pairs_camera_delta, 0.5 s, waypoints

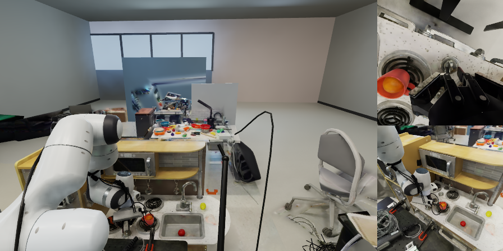R -343 568 1019, -8 96 28, -93 3 -36, 26. Camera 884, 0 -95 -30

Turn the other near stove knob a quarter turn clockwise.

position x=+3 y=+5 z=-1 rotation rx=-0.5 ry=+1.4 rz=-0.3 grip=+8
